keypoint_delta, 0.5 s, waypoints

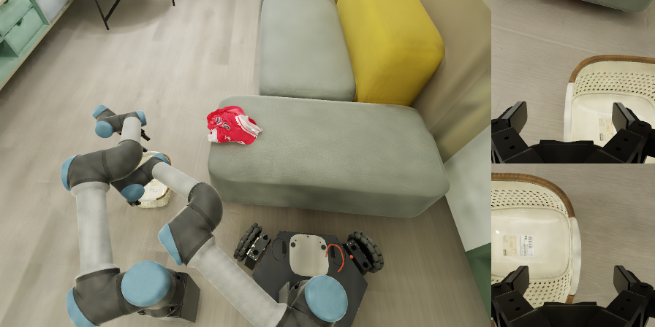R -485 1211 588, 11 99 10, 9 9 -99, 85. L -509 1211 889, 60 79 -10, 8 -18 -98, 85. Camera 1433, 2 84 54, 100 -3 0

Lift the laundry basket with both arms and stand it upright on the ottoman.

R500503499501501499501500499 L500503498500499499500501499
